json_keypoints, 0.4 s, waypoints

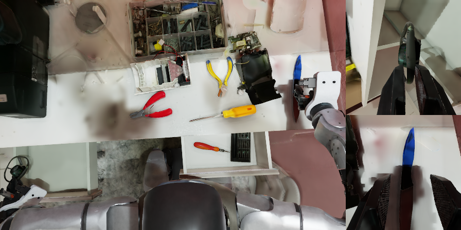R 272 -332 69, 69 -12 -71, -7 -99 10, 41. L 67 500 3, 71 37 -60, -52 -29 -80, 9. Camera 151 -6 703, 11 5 -99, -6 -100 -5
{"right": {"points": [189.1, -316.6, 154.6, 274.1, -301.3, 65.9, 269.6, -361.8, 72.1]}, "left": {"points": [-18.2, 455.6, 75.0, 59.3, 495.7, -8.6, 74.7, 504.3, 14.9]}}

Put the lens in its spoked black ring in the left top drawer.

{"right": {"points": [189.0, -316.4, 154.3, 274.1, -301.6, 65.8, 269.6, -361.3, 71.9]}, "left": {"points": [-23.6, 462.4, 20.2, 33.3, 513.2, -73.0, 45.0, 521.6, -59.2]}}
